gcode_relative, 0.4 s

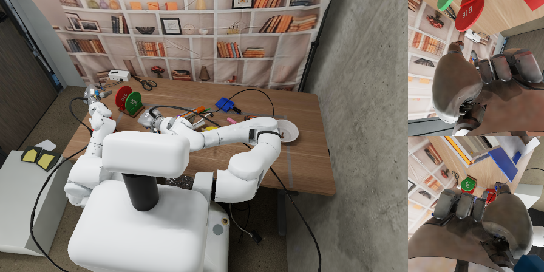R 360 172 267, 34 5 -94, -72 -63 -29, 24, tips -63 -149 230, -58 -181 230, -31 -148 132, -10 -150 128, 9 -157 121. L 623 478 238, 68 -18 -71, 30 95 4, 26, tips -58 152 217, -58 189 218, -28 156 122, -8 158 118, 12 163 109. Camera -287 -155 1106, 61 7 -79, 11 -99 0

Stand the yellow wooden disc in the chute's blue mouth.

T1 G91 G1 X10.8 Y-11.8 Z48.1 A-7.8 B-1.4 C3.3 S26.4
T2 G91 G1 X0.0 Y0.0 Z0.0 A0.0 B0.0 C0.0 S28.4
